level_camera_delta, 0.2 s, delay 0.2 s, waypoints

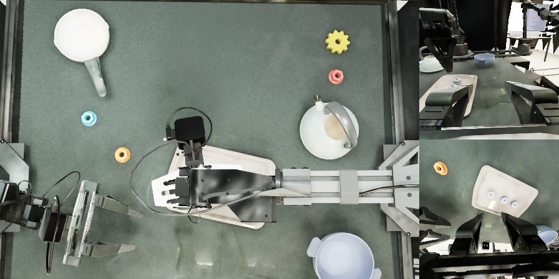R 0 742 -10, 0 100 0, 98 0 17, 40. L -120 743 -86, 97 0 -24, -24 0 -97, 50. Camera 856, 3 99 11, 100 -3 0

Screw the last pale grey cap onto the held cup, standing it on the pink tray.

done
